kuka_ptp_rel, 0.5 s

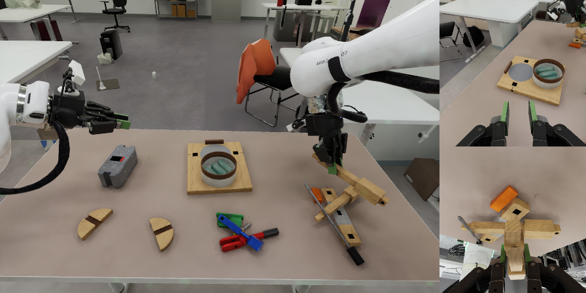R joints 9 4 5 -118 -9 94 -18, 421 -345 111, -43 -26 -87, 60 -80 -6, 21. L joints -72 -63 70 -159 11 169 59, 472 239 220, 42 -80 -43, -89 -46 0, 31. Camera -78 -1 563, 79 -2 -61, -1 -100 3

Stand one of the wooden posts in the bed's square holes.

R: PTP_REL {A1 0.06, A2 -0.06, A3 0.12, A4 0.58, A5 0.17, A6 -0.42, A7 0.11}
R: GRIP(0.0)
L: GRIP(31.5)
